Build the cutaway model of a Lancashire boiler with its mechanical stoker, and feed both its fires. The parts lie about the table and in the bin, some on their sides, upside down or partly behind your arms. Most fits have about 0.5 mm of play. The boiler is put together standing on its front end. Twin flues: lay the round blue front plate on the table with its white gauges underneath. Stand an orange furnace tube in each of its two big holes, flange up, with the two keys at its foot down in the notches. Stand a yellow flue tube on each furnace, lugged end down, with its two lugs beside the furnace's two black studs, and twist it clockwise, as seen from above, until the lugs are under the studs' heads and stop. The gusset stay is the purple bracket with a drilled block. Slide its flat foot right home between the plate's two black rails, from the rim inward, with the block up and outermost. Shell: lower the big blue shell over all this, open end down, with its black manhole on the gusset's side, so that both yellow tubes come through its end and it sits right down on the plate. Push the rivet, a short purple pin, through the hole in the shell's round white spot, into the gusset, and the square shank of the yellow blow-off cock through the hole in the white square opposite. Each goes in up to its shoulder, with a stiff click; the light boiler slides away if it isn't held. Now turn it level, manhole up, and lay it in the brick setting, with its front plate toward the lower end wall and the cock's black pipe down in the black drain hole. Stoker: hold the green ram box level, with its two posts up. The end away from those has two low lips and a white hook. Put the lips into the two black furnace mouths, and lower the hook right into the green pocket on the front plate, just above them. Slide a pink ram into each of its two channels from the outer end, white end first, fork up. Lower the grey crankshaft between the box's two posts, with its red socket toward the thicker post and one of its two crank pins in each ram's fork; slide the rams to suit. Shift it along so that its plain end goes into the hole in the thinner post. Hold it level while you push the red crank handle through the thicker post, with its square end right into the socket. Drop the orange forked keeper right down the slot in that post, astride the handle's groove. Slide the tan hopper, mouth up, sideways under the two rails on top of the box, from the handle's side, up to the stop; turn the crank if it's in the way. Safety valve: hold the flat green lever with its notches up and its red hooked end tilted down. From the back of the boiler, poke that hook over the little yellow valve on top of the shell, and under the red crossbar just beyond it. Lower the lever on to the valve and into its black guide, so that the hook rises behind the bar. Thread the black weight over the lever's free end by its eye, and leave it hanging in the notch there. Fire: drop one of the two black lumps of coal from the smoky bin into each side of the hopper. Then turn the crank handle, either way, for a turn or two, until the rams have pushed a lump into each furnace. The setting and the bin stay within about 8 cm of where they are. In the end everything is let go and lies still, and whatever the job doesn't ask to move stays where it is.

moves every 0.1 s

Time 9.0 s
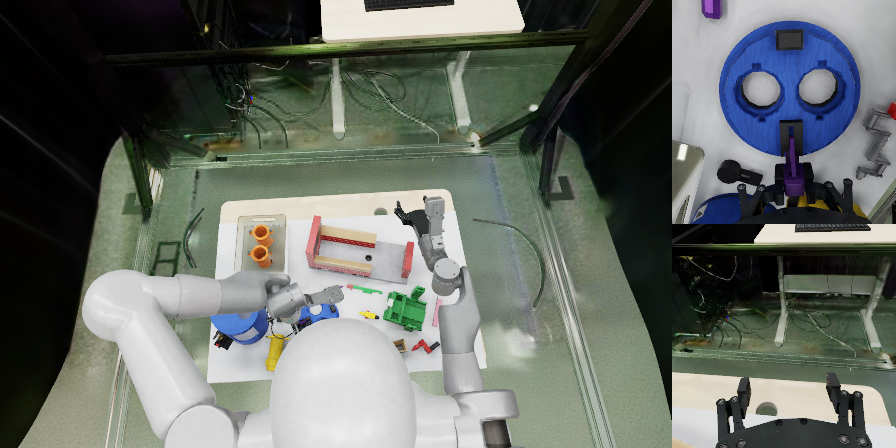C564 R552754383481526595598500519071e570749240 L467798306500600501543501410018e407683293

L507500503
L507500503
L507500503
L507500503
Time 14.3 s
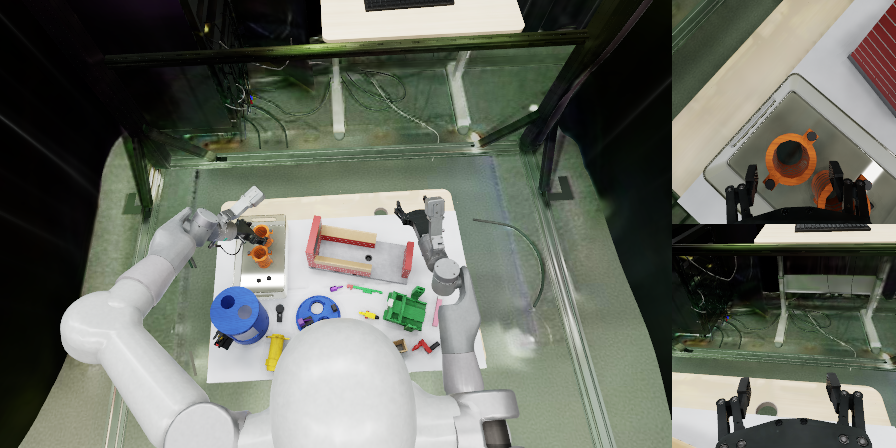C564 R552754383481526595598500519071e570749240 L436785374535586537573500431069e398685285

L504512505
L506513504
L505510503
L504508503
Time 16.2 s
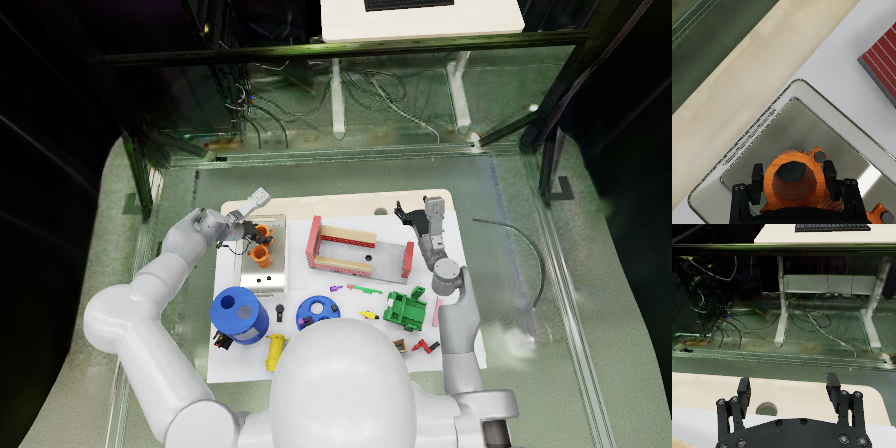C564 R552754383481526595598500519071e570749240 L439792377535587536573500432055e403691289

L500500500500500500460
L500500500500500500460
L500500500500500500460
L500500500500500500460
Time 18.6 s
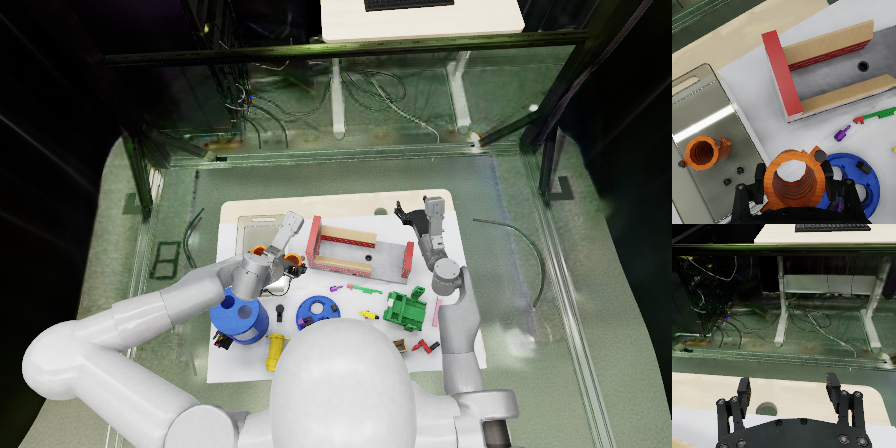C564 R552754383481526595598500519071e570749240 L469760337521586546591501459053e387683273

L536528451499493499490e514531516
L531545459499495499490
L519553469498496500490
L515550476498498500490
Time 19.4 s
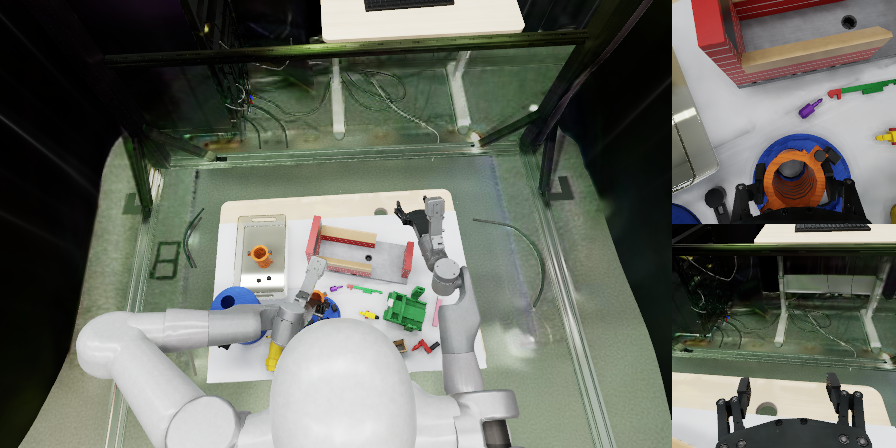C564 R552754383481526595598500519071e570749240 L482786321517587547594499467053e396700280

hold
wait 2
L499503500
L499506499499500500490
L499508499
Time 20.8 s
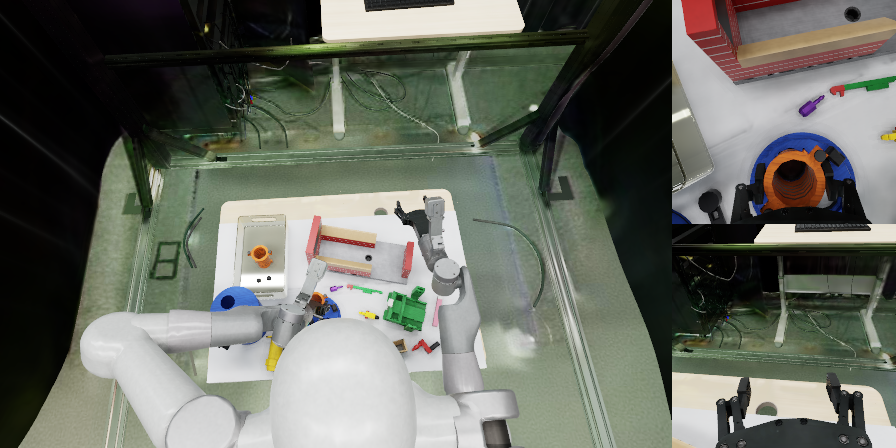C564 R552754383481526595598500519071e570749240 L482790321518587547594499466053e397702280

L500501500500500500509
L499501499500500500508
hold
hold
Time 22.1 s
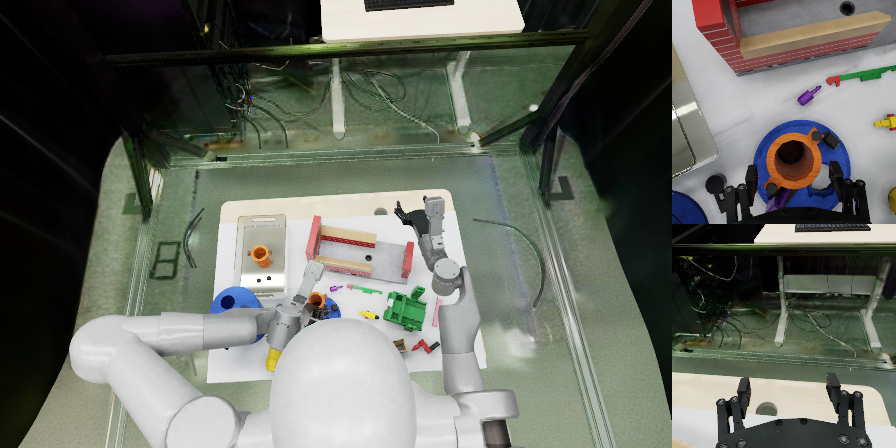C564 R552754383481526595598500519071e570749240 L479784318518588544594499465069e394698277

L474479522498506502500
L465482533496508504500
L454485548497509505500
L451488551496511504500
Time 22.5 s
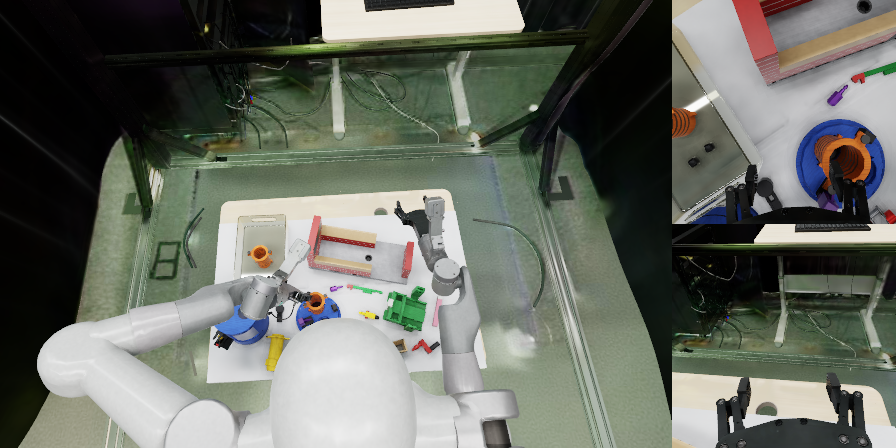C564 R552754383481526595598500519071e570749240 L465779329521592535587499451069e388688273

L447494553495511505500
L447497554495511506500e503492506
L451504549495510505500e509496514
L455508545495509504500
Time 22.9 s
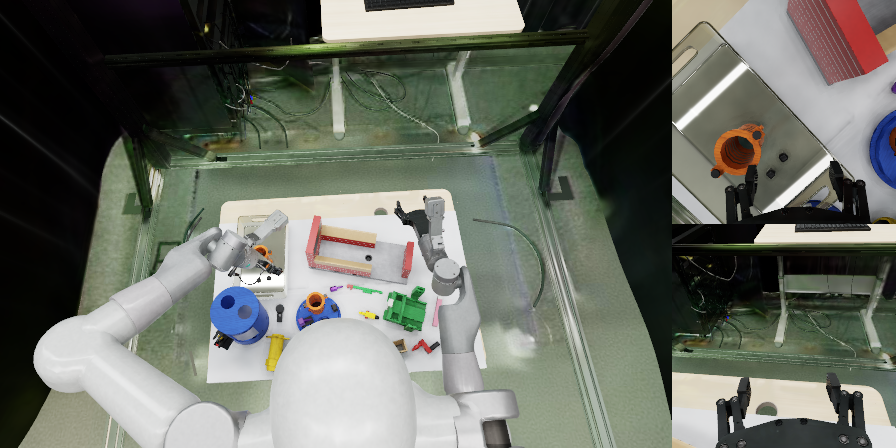C564 R552754383481526595598500519071e570749240 L445780348520595523577499436069e389684276

L464510534496507504500
L473506528498505503500
L487503514499503502500
L495499507
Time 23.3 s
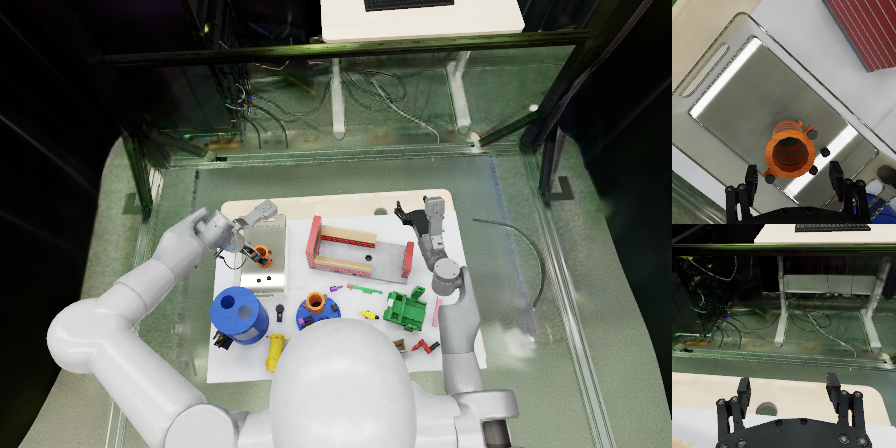C564 R552754383481526595598500519071e570749240 L436783356518597519573500431069e394683282

L500498502
L500498502
L500498502
L500498502
L500498502
L500498502
L500499502
hold
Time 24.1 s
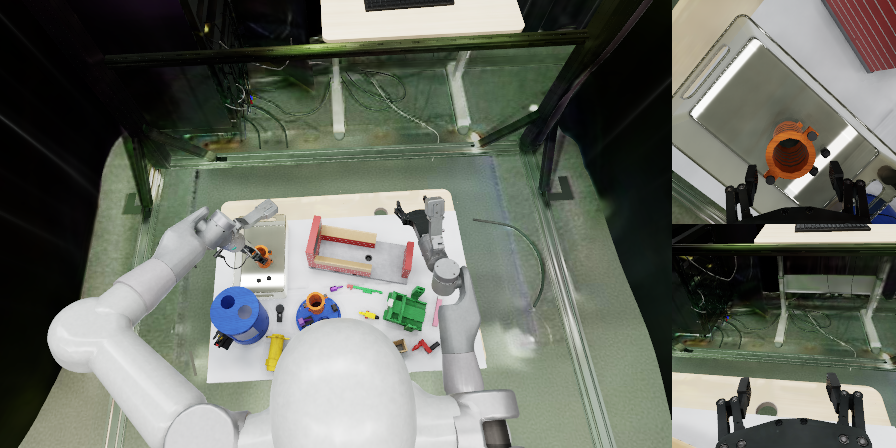C564 R552754383481526595598500519071e570749240 L436783356518597519573500431069e394683282

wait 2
L501506502
L502511503
L503514501
L502513500
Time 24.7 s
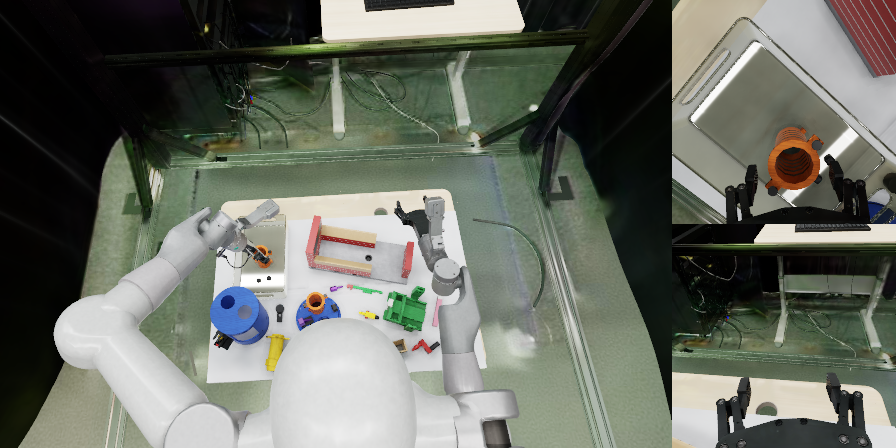C564 R552754383481526595598500519071e570749240 L437786358518596520573500431069e396684283

L501511500
L501510500
L502509500
L502509499
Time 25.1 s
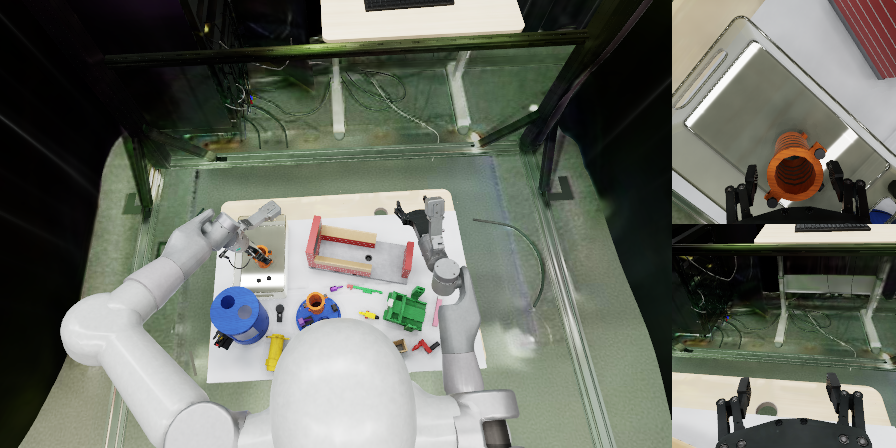C564 R552754383481526595598500519071e570749240 L438789359518596519573500431069e397686285

L501509499
L500506499
L500503499
L500502499
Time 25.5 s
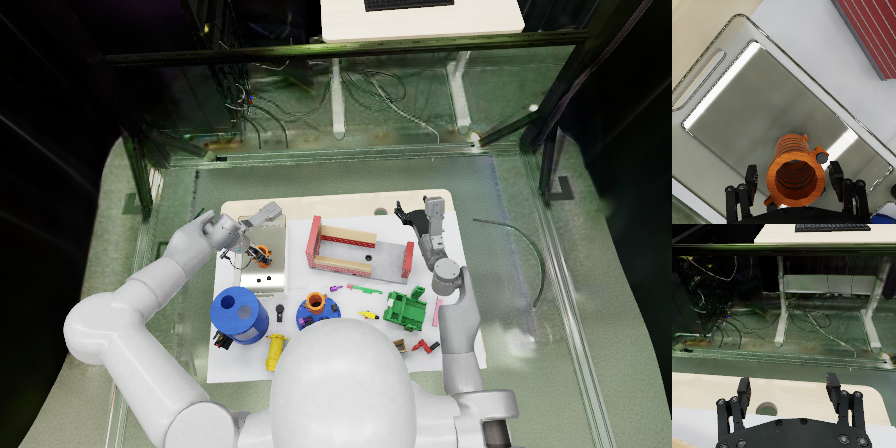C564 R552754383481526595598500519071e570749240 L438791359518596519573500432069e398687285

L501502498
L501502498
L500502498
L500502498
L500502498
L500502498
L500502498
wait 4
L500500500500500500460
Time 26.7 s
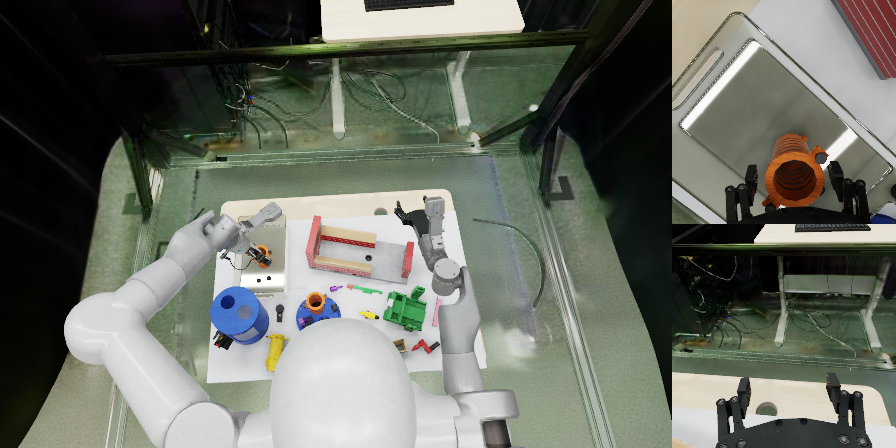C564 R552754383481526595598500519071e570749240 L438791359518597519573500431064e398687285

L500500500500500500460
L500500500500500500460
L500500500500500500460
L500500500500500500460
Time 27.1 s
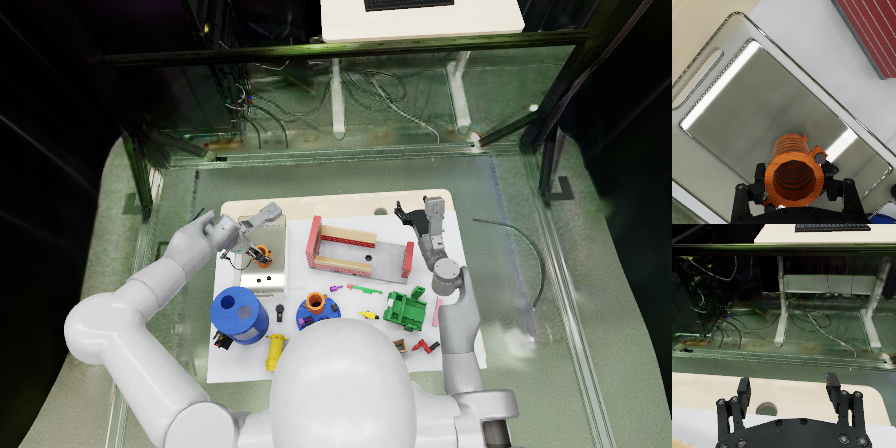C564 R552754383481526595598500519071e570749240 L438791358518597519573500431053e397687285

L500500500500500500460
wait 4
L500489500
L500479500
L501470503
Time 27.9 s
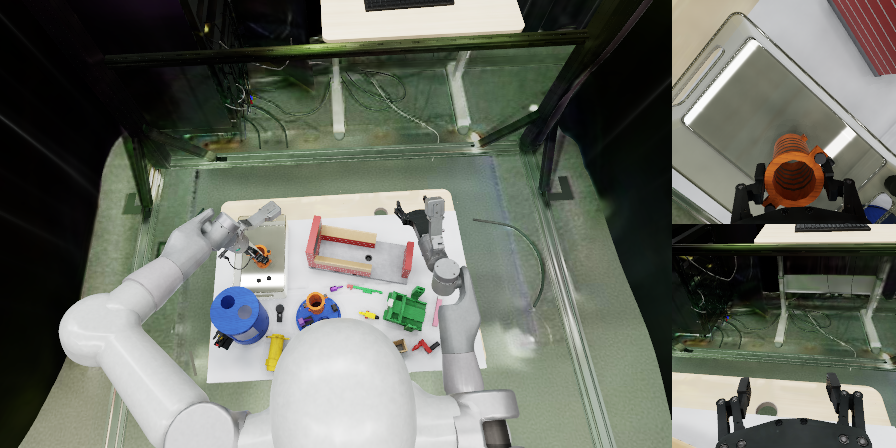C564 R552754383481526595598500519071e570749240 L438787358517597518573500431053e396685284

L501468503
L504469499501501500490
L506470495501503500490
L514467482501507501490
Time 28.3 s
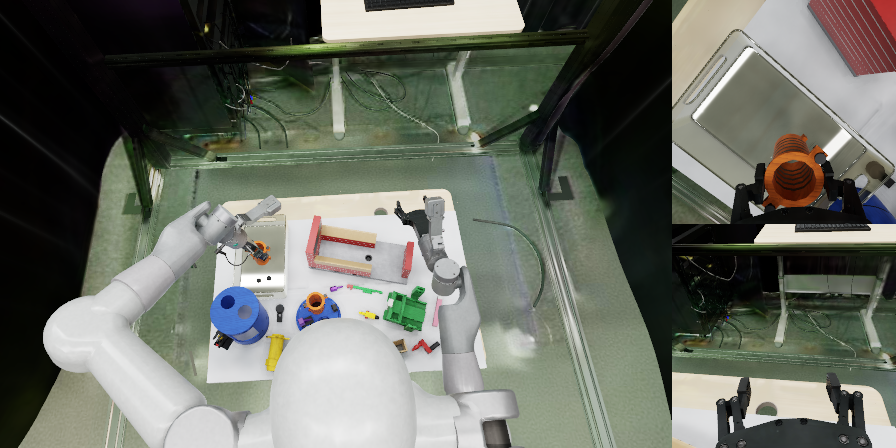C564 R552754383481526595598500519071e570749240 L440776355518597518570500429053e393679281

L520464472501511503490
L526461463501514504490
L527460460502515504490
L528459458502518504490
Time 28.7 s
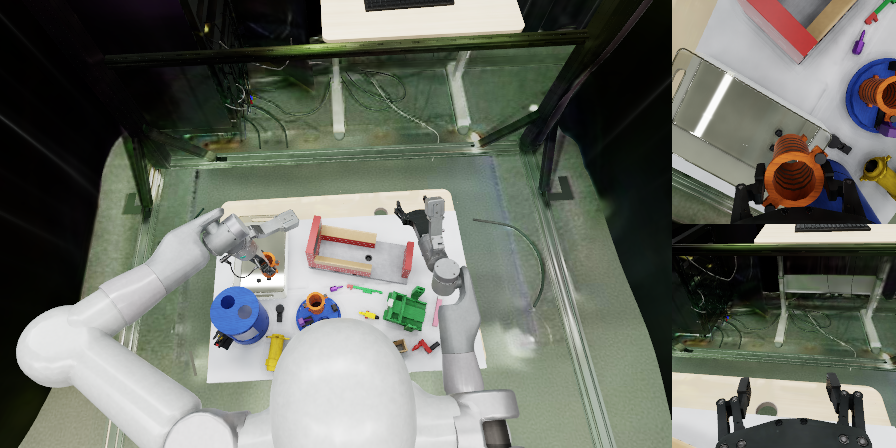C564 R552754383481526595598500519071e570749240 L450761339516598515555504417053e390671276

L527459457501520504490
L523464459501523505490
L517469463501526505490
L513476467500529505490e509460495
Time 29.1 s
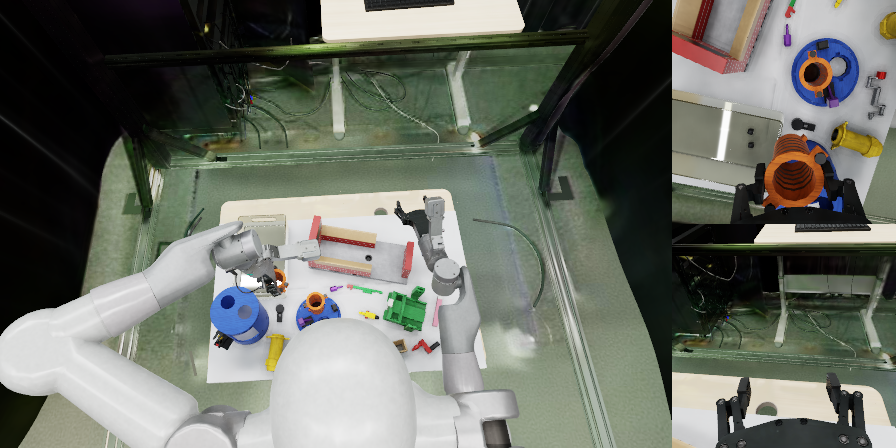C564 R552754383481526595598500519071e570749240 L459748322514599509523505403053e390661272

L509480471500530506490e512462496
L506484475500530506490
L509487478500529504490
L511493480499529504490
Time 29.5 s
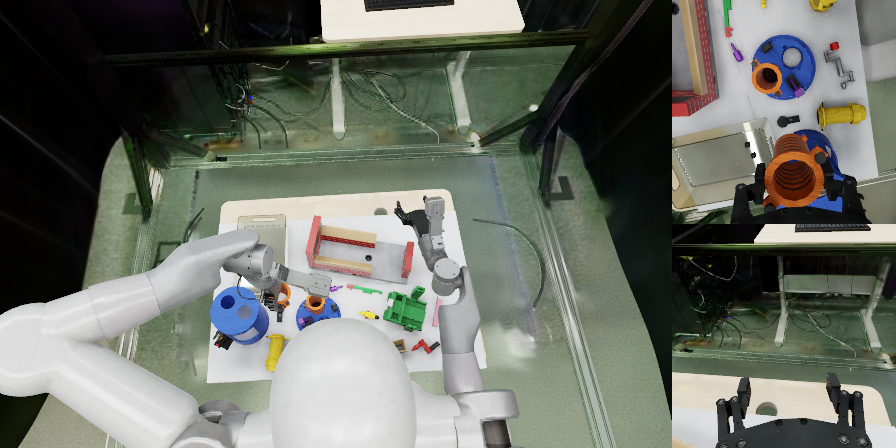C564 R552754383481526595598500519071e570749240 L463743312510599502479504402053e394650272

L513496481498530503490
L515500484498530502490
L516502486498530501490
L519505487497530501490
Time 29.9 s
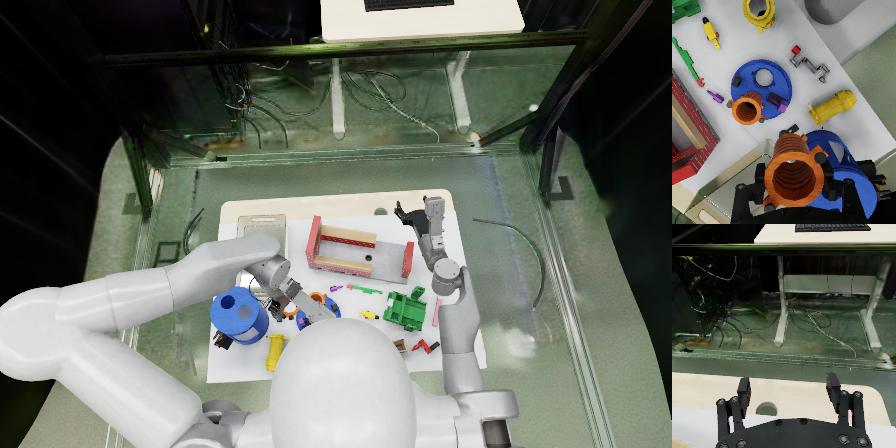C564 R552754383481526595598500519071e570749240 L469743305507600495439500421053e400646277

L520508488497530501490
L521510489496530500490
L522511490496529500490
L522512491496529500490
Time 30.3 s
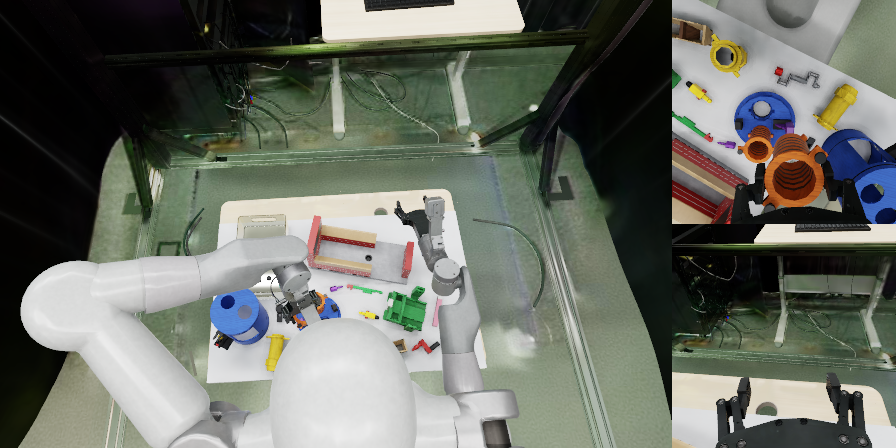C564 R552754383481526595598500519071e570749240 L477747301503599487412497454053e410646285

L522513491496530500490
L520517493496530500490e535503522
L519521495496530499490e536505521
L514531502496528499490
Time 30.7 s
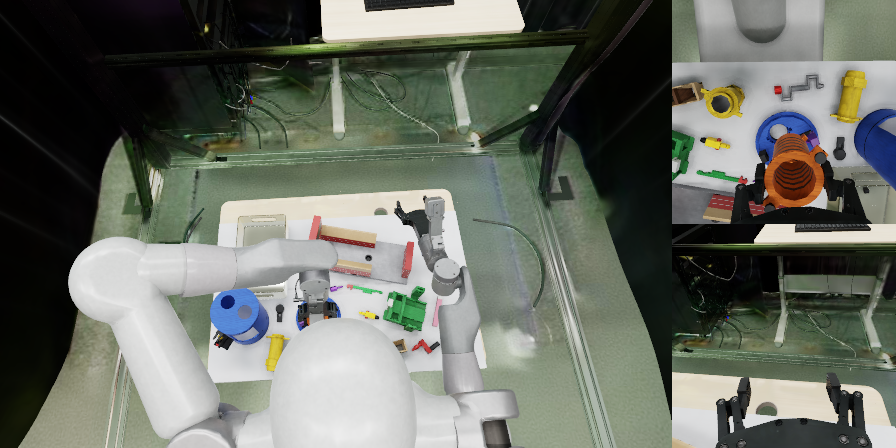C564 R552754383481526595598500519071e570749240 L485755300497598482400496496053e423649294

L510539507495526499490
L505545511495521499490
L502548514495517499490
L499545513496513499490
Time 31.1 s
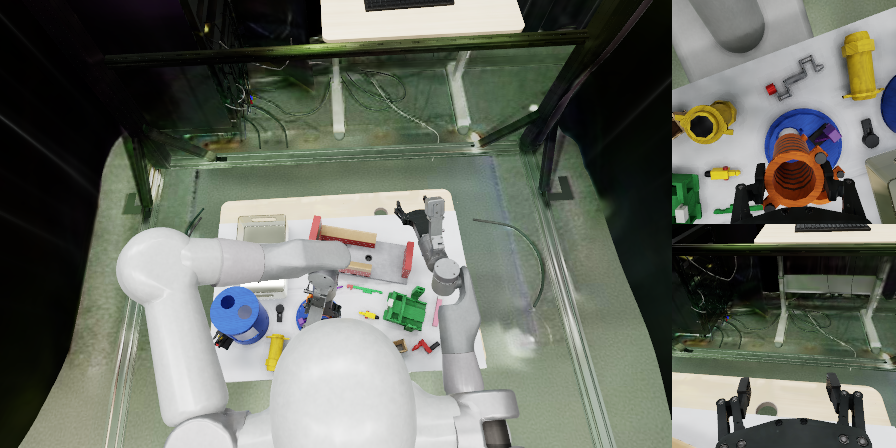C564 R552754383481526595598500519071e570749240 L487773305492597478404498526053e431662302

L499540511496510498490
L500531506497505499490e502533506
L501525502e499529503
L503513499
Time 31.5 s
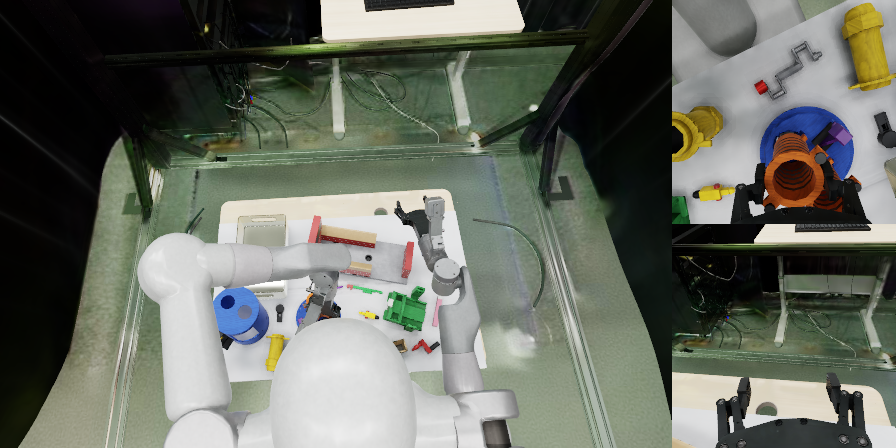C564 R552754383481526595598500519071e570749240 L486784307492597475406500533053e433673304

L501504500
hold
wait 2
L501502501501501499490
L501505500
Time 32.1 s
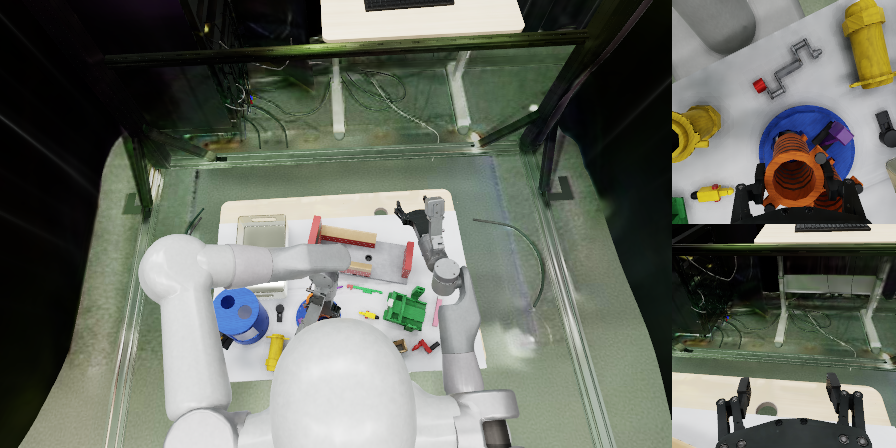C564 R552754383481526595598500519071e570749240 L486785308492597476406500534053e432675304

L501507498
L501507499
L500508500
L501508499e498511500
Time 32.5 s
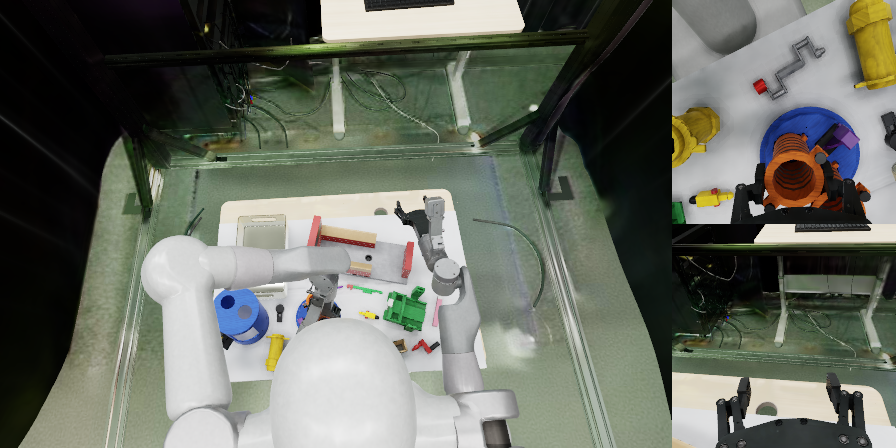C564 R552754383481526595598500519071e570749240 L486788308492597476406501534053e432677305

L500505499e498509500
hold
hold
hold
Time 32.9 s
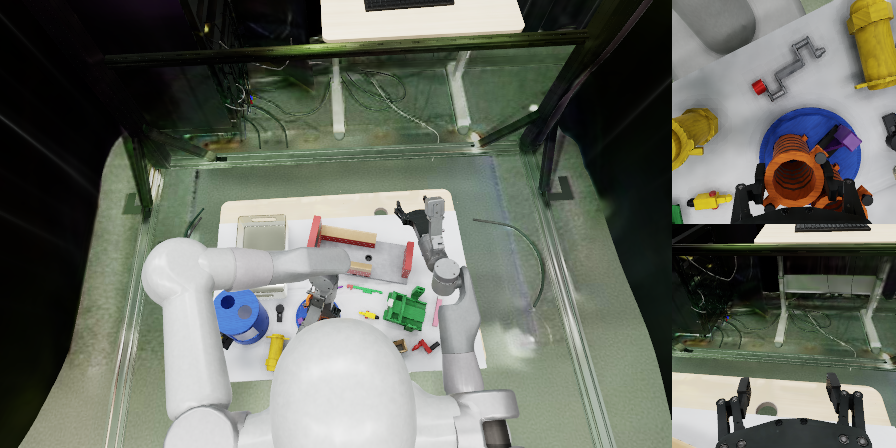C564 R552754383481526595598500519071e570749240 L486789308492597476406501534053e432678304

L501500500500500500514
L501500500500500500509
L501500500500500500508
hold
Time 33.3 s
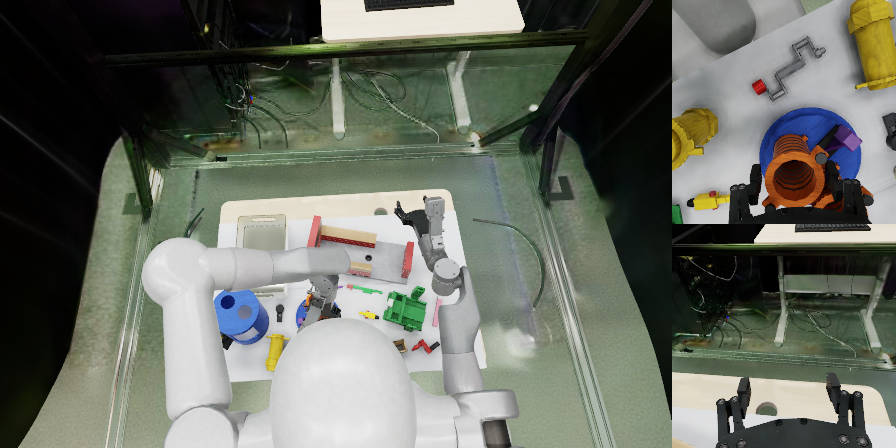C564 R552754383481526595598500519071e570749240 L486789308492597476406501534061e432678304

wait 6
L501491502
L501481505
L500475500501500500500
L498476493502499499500
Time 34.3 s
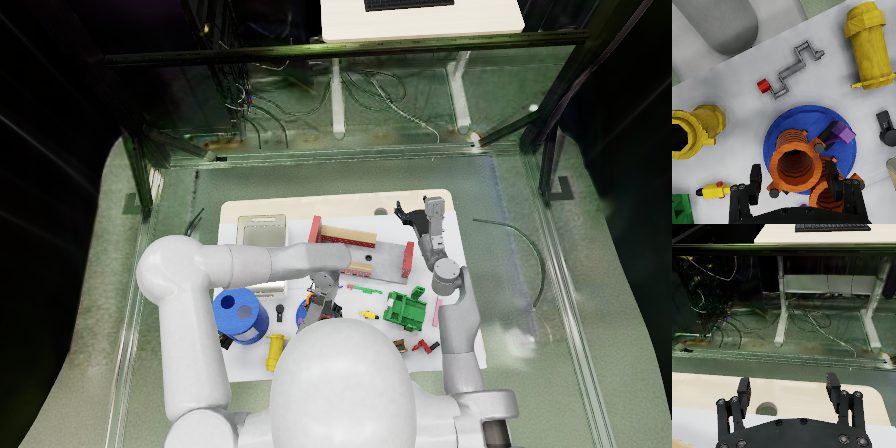C564 R552754383481526595598500519071e570749240 L487782307493597476406501533061e430674304

L492480472505497499500
L486483456507495499500
L468488451509493498500
L453493457512491497500
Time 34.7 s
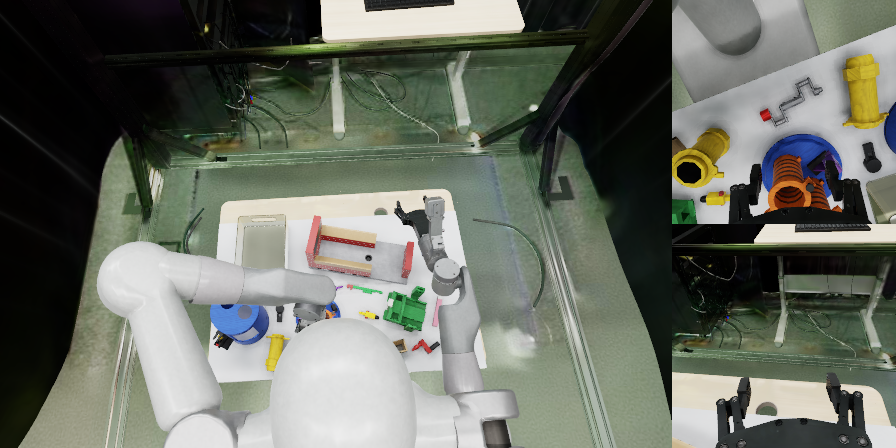C564 R552754383481526595598500519071e570749240 L479777292497599488403500524061e417668298

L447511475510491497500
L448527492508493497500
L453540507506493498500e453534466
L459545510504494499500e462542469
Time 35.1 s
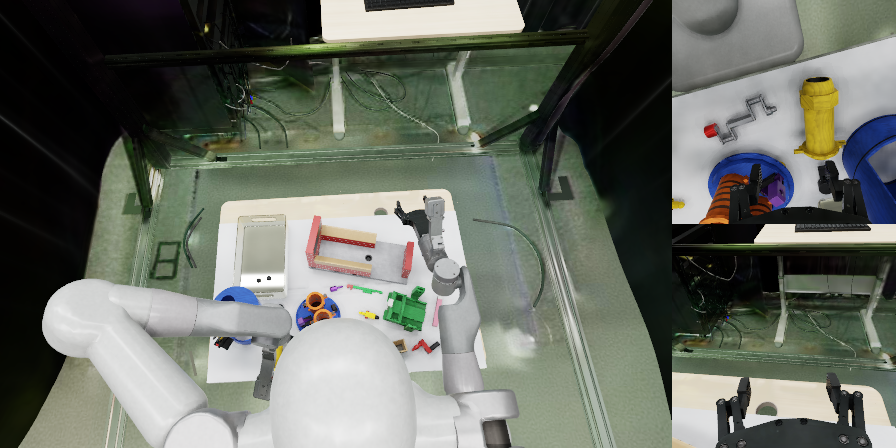C564 R552754383481526595598500519071e570749240 L459788292501600502401501516061e398673285

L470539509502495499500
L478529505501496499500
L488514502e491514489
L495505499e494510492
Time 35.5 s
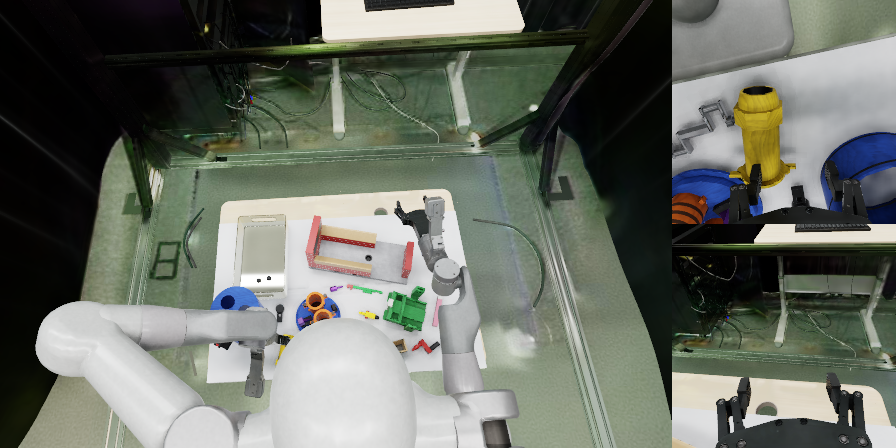C564 R552754383481526595598500519071e570749240 L452797294502600504401501511061e392681279

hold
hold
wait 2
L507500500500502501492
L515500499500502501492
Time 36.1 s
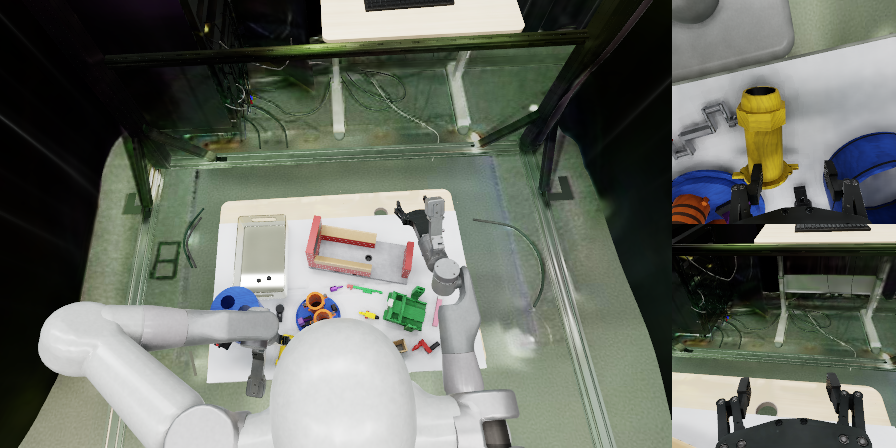C564 R552754383481526595598500519071e570749240 L454797294501600504401501512057e392682280

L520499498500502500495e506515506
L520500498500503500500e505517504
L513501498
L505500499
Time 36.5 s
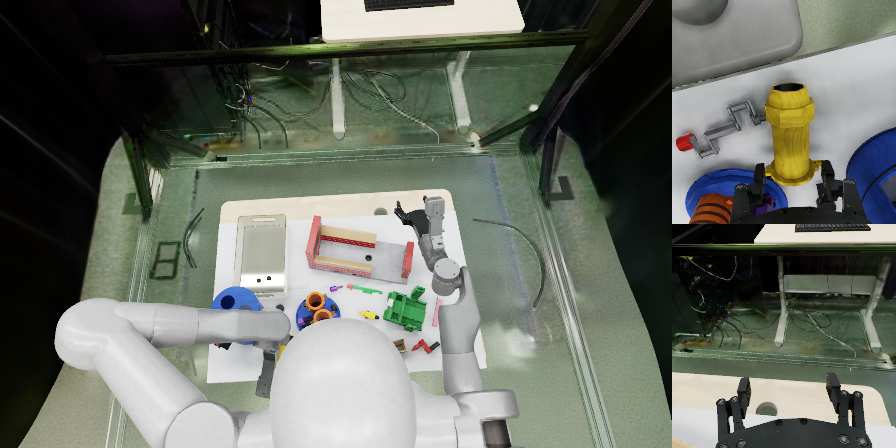C564 R552754383481526595598500519071e570749240 L460797294501600504401501515054e395687282

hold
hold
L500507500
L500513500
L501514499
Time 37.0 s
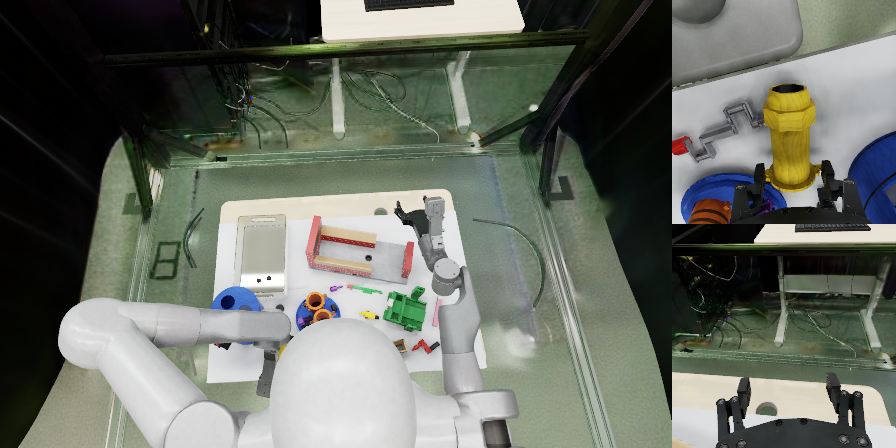C564 R552754383481526595598500519071e570749240 L459800294501600504401500515054e395688283

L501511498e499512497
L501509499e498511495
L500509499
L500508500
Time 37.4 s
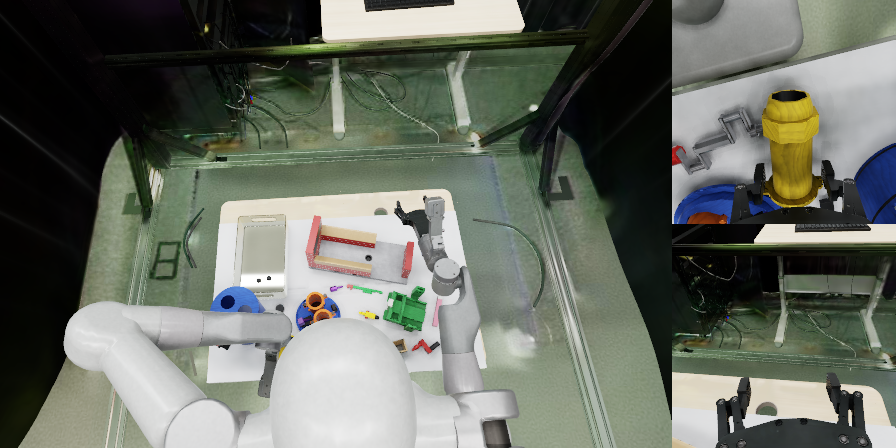C564 R552754383481526595598500519071e570749240 L459804294501600504401500515054e396692282

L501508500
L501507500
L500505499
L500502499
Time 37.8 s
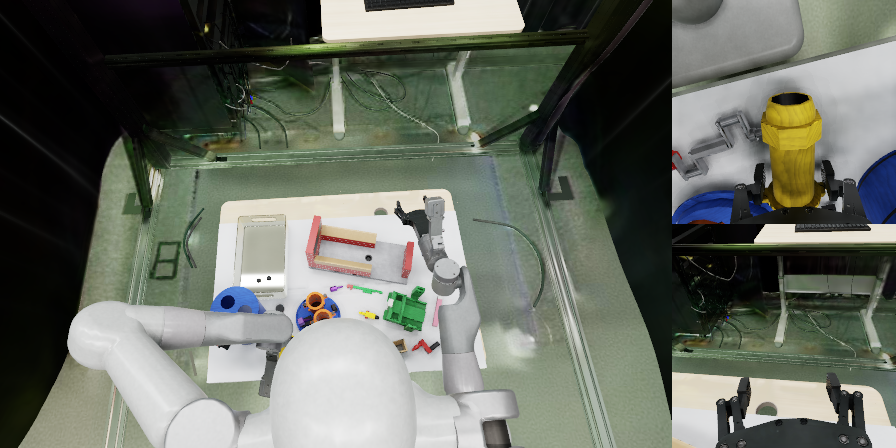C564 R552754383481526595598500519071e570749240 L459806294501600504401500515054e396693282

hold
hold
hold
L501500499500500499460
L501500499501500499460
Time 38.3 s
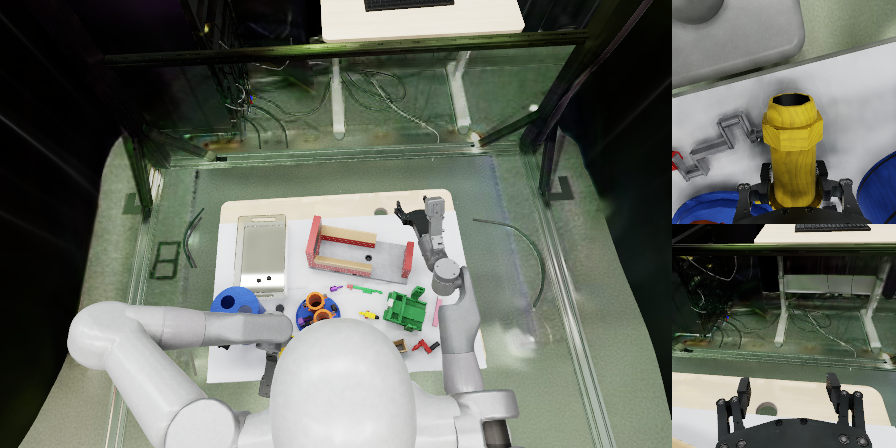C564 R552754383481526595598500519071e570749240 L460806294502600504401501515040e396693282

L500500500500500500460
L500501499500500500464
L500501499500500500464
L500500499500500500464
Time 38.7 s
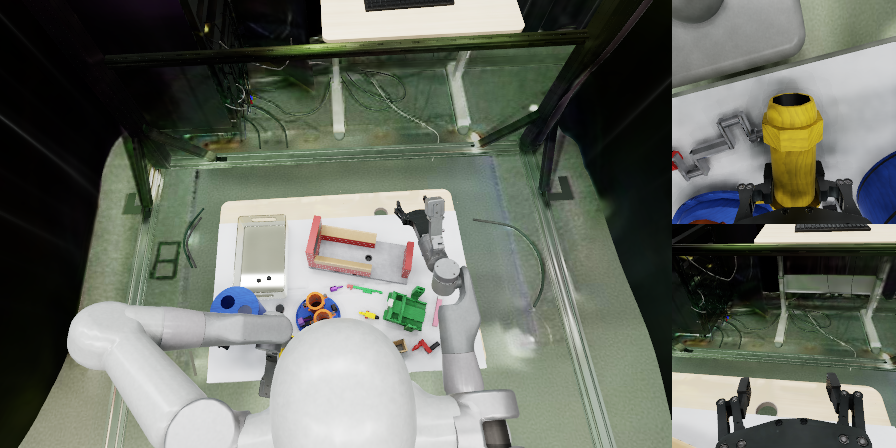C564 R552754383481526595598500519071e571749240 L460806294502600505401501515037e396693282

hold
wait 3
R510505497502498497500 L499490499
R519509494505496494500 L499479500
R518521479509492489500 L503471505500499499490
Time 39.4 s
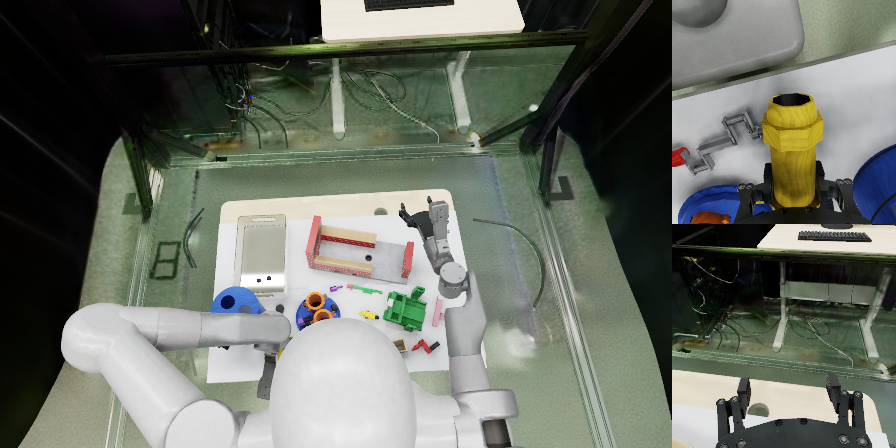C564 R556755381478520595597493524071e575748237 L460801293502600503401501514037e395691281

R507528466512489485500 L506469509500499498490
R489536454511488483500 L515460517498497495490
R473533450511488484500 L522451523497495492490
R467528446511488485500 L530448534497494489490
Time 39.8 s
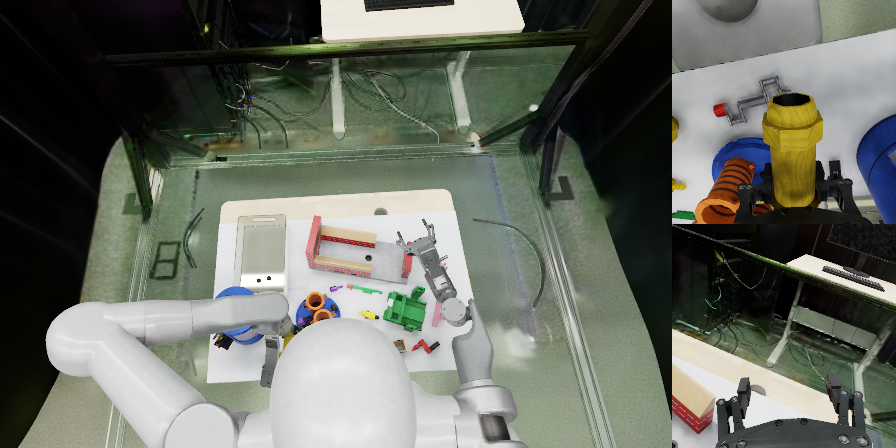C564 R550765364466508594587466535071e582744223 L467785298510599497401511508037e393684281

R468525444511488484500 L535450537495493487490
R469517443512488484500 L544467546494491485490
R470509441512488485500 L550482551493489483490
R467503443512487485500 L550494549491489482490e524520521
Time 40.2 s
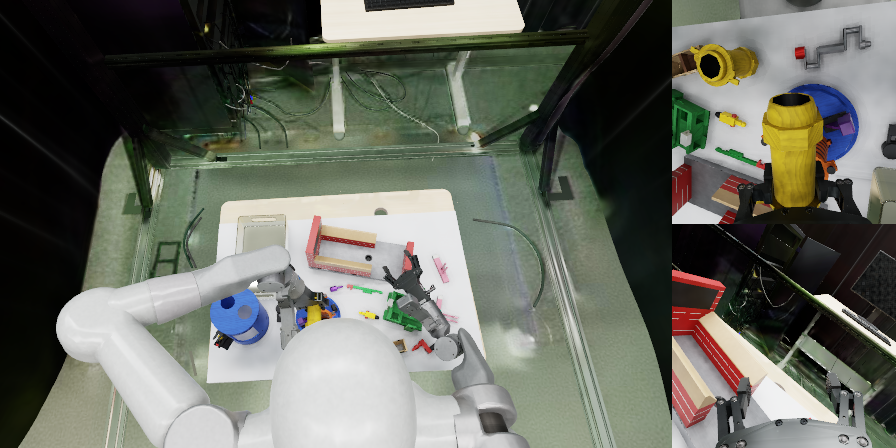C564 R538769342451500587569440539071e585739211 L484773315533594490406533493037e399682286

R464501444513487484500 L550498546490489482490e527526520
R458499450514486483500 L540500535492491486490
R453500454514486483500 L530500527495494490490
R452498460514486484500 L515500514497497494490
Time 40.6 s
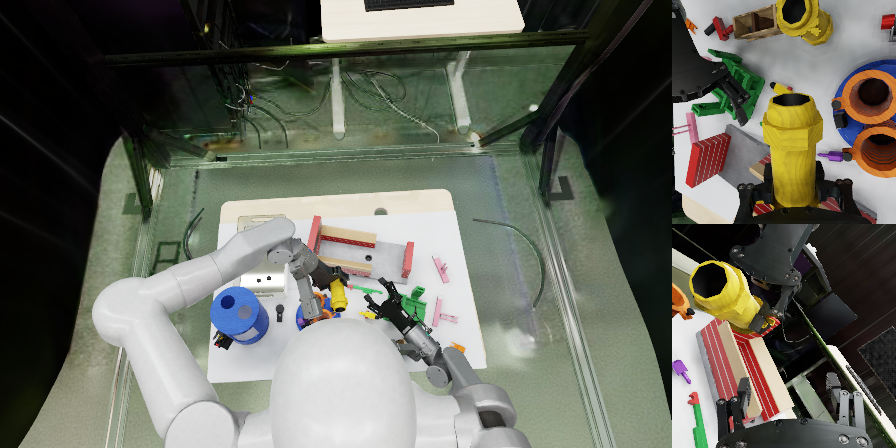C564 R521769322434497575543417535071e587735204 L498773328551585486415548479037e407689292

R452498462514486484500 L505500505
R463497471511490488500
R473498479508493492500 L501498501
R487500489504496496500 L501498501
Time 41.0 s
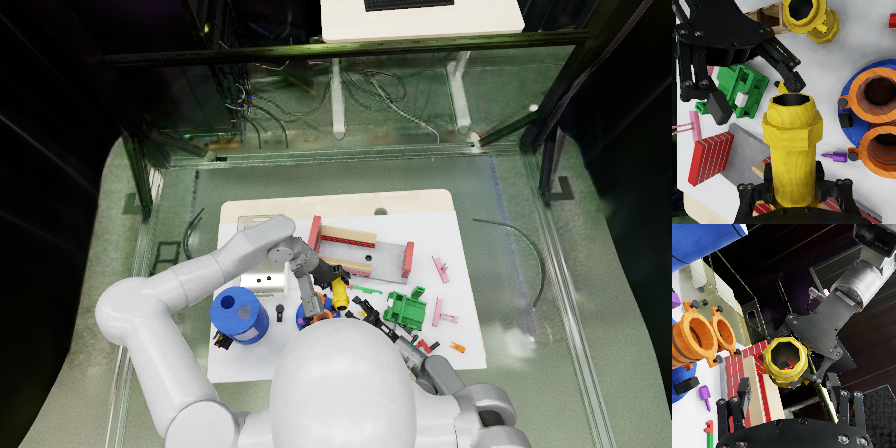C564 R507768312424498565525407526071e587733203 L499773328552584485415548478037e407690293

R496500496
hold
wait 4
R494498504500500499489
R489497508500500499489
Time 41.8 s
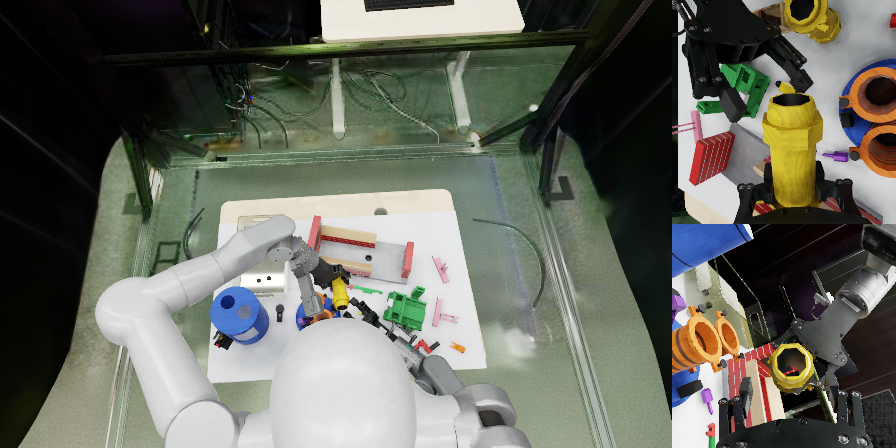C564 R505768312424499565523406526065e587734203 L499773328552584485415549478037e407690293

R490496507500500500492
R492497507
R493499508
R493499508
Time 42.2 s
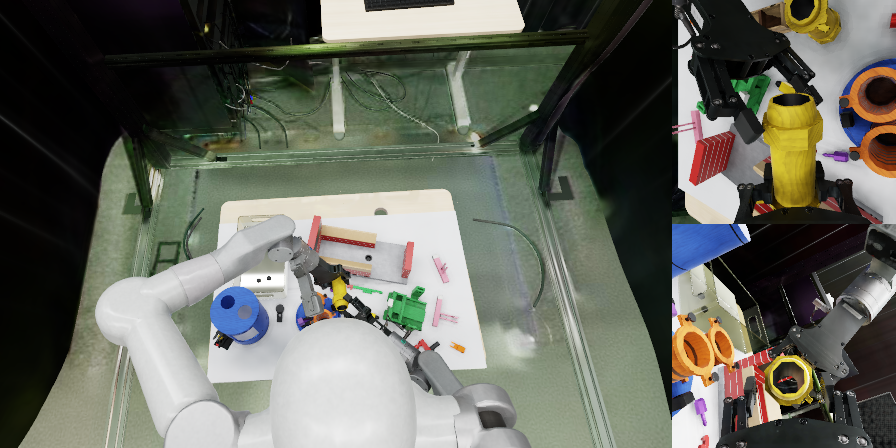C564 R502767314424499565523406526060e585736205 L499773328552584485415549478037e407690293

R496500505
R496500504
R495501505
R494500506
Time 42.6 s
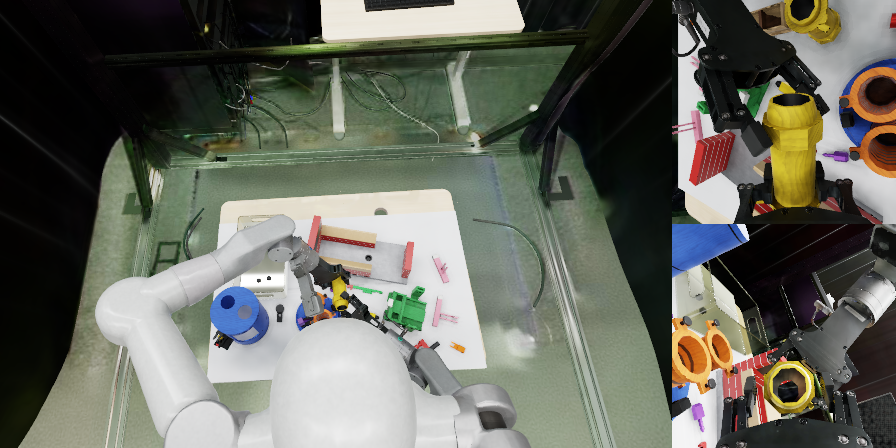C564 R500767316424499565523406526060e584737206 L499773329552584485415549478037e407690293

R494500506
R496500504
R498500502
hold
